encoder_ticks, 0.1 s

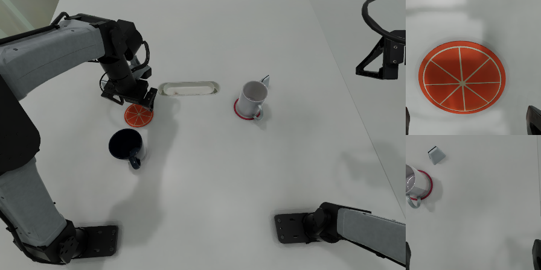R joints -14 77 98 -84 -5 -12, 274 -364 309, 46 -2 -89, -2 -100 1, 98. L joints -19 123 99 -69 0 -1, 379 179 61, -4 1 -100, -31 -95 0, 97. Camera 50 -5 560, 39 -4 -92, -6 -100 2
1892,2929,3168,1090,1988,1915,98,1831,3444,3174,1266,2051,2038,97

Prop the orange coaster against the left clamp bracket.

1892,2929,3168,1090,1988,1915,98,1838,3477,3211,1293,2052,2050,98
